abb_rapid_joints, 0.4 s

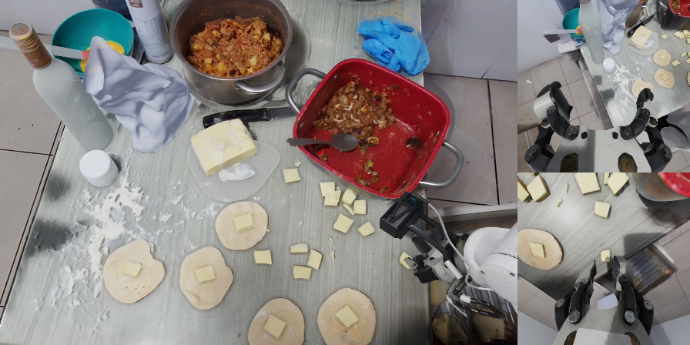R joints -24 -22 40 -116 -6 -8 86, 389 -242 52, 20 28 -94, 79 -61 -1, 29. L joints 113 -29 -162 -118 -8 -18 -80, 355 440 260, 75 -31 -58, -40 -92 -3, 120. Camera 189 8 815, 39 5 -92, 12 -99 0
T_ROB_R: MoveAbsJ [-23.8,-22.2,39.7,-116.5,-5.6,-7.5,85.6], vmax, fine, tool0;
T_ROB_R: g_MoveTo 29.3;
T_ROB_L: MoveAbsJ [113.2,-29.5,-162.3,-118.1,-7.9,-18.3,-79.9], vmax, fine, tool0;
T_ROB_L: g_MoveTo 120.2;

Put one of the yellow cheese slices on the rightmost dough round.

T_ROB_R: MoveAbsJ [-26.0,-21.5,38.5,-116.5,-7.7,-8.1,82.6], vmax, fine, tool0;
T_ROB_R: g_MoveTo 28.0;
